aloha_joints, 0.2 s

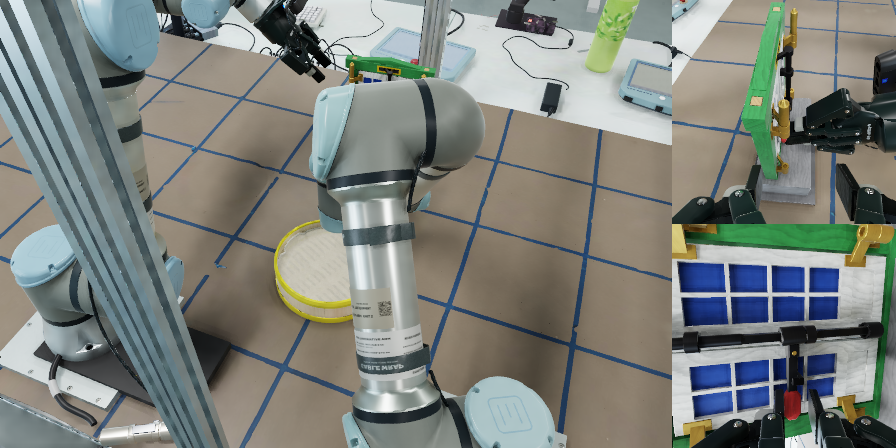R joints 122 -44 102 -220 -114 97, 648 63 166, 95 11 -30, -30 -4 -95, 22. L joints -81 -105 -96 -68 46 89, 629 152 262, 12 -69 -71, -98 -18 0, 60. Camera -367 -279 928, 63 26 -73, 37 -93 0
[-1.406, -1.837, -1.671, -1.185, 0.800, 1.551, 0.68, 2.132, -0.772, 1.774, -3.844, -1.985, 1.692, 0.25]

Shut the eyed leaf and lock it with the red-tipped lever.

[-1.406, -1.837, -1.671, -1.185, 0.800, 1.551, 0.67, 2.145, -0.809, 1.822, -3.852, -1.998, 1.696, 0.25]
